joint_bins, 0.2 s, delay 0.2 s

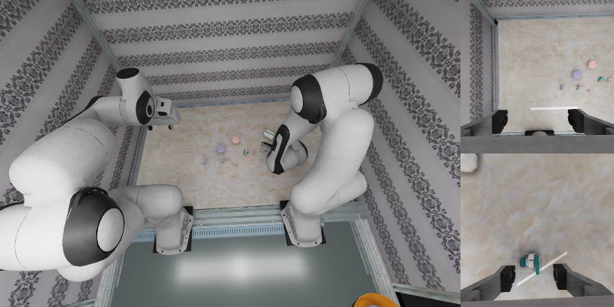R joints 15 18 -4 -170 -9 189 97, 284 -239 29, 1 1 -100, -53 -85 -1, 46. L joints 0 -39 0 -158 1 121 46, 333 309 328, 2 1 -100, -2 -100 -1, 78. Camera -191 -2 981, 49 1 -87, -5 -100 -5

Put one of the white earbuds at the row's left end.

127 128 128 128 127 128 128 135 128 128 128 128 128 128 128 255
